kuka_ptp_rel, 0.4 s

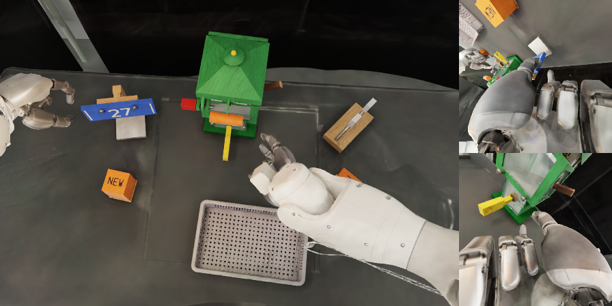R joints 80 -35 -15 91 93 -44 30, 536 -58 87, 83 50 -24, 30 -4 95, 30, tips -48 -74 198, -46 -112 198, -25 -77 96, -5 -80 91, 13 -87 82. L joints 107 -41 -64 55 -44 -6 24, 587 356 137, 5 -33 -94, 99 14 0, 29, tips -45 76 196, -44 113 195, -25 77 98, -4 79 93, 14 85 83. Camera 237 13 950, 30 0 -95, 1 -100 0

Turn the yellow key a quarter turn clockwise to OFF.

R: PTP_REL {A1 -0.64, A2 0.49, A3 0.29, A4 -0.07, A5 2.63, A6 -0.74, A7 1.01}
R: GRIP(31.8)
L: GRIP(31.7)
